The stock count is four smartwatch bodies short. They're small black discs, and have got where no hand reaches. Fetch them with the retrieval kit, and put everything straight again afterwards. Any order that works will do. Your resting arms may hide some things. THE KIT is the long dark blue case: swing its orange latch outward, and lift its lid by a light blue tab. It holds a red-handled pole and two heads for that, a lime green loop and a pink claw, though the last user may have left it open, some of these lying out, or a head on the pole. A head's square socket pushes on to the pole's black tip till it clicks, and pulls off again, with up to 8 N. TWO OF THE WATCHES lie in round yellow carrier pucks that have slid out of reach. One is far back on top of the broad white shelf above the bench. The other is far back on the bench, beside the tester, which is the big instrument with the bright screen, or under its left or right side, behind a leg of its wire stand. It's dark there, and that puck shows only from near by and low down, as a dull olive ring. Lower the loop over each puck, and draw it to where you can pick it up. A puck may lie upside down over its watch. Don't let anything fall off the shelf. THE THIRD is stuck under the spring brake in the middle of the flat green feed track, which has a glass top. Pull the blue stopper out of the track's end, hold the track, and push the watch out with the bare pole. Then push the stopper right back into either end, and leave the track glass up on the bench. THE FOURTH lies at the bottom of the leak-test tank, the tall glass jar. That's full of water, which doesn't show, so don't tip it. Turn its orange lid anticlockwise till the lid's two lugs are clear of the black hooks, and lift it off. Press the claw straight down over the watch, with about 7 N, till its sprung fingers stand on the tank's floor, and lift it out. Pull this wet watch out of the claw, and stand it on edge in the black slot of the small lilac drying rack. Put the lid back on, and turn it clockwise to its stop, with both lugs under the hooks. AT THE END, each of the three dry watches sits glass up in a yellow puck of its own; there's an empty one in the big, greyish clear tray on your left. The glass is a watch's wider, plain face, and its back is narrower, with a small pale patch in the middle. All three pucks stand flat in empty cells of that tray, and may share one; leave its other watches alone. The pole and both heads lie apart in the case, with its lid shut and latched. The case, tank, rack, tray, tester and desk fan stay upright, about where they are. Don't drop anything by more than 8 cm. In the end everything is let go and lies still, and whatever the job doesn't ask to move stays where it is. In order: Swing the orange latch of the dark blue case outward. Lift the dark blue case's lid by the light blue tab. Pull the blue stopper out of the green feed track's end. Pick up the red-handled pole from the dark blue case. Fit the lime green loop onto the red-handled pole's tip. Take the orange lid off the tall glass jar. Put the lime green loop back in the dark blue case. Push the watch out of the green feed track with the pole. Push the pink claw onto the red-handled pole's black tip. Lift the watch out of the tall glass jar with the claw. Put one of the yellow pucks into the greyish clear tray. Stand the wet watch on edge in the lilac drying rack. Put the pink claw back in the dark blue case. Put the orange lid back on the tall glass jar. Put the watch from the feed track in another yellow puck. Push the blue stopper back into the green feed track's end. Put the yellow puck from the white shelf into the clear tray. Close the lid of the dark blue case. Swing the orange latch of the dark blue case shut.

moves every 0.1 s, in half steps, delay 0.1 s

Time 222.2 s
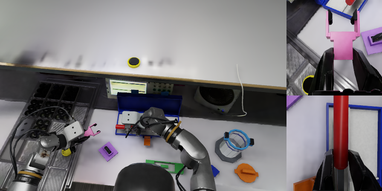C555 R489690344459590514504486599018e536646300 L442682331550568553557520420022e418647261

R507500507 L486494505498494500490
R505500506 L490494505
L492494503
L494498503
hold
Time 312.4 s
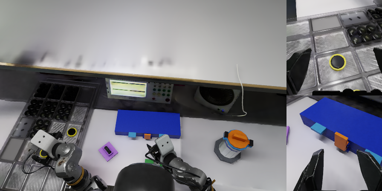C555 R512680324452550572584502555058e557680265 L404677319419549533537499593081e456685282

R533466487502500498524e525482506
R514494499500502498508
R506494503
R507496505
R509496505
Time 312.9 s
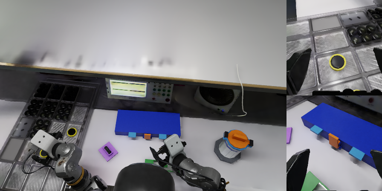C555 R515676322451550572583501556081e560678267 L404677319419549533537499593081e456685282

R507498505
R504498504
R504500502
hold
hold
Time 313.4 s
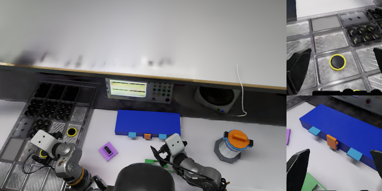C555 R516675322452549573584501555081e560677267 L404677319419549533537499593081e456685282

hold
hold
hold
hold
hold
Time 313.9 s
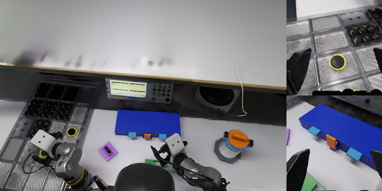C555 R516675322452549573584501555081e560677267 L404677319419549533537499593081e456685282

hold
hold
hold
hold
hold
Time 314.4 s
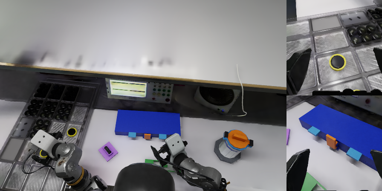C555 R516675322452549573584501555081e560677267 L404677319419549533537499593081e456685282

hold
hold
hold
hold
hold
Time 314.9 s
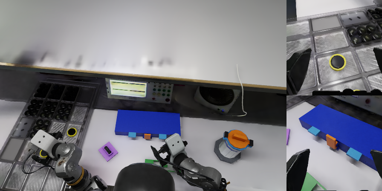C555 R516675322452549573584501555081e560677267 L404677319419549533537499593081e456685282

done
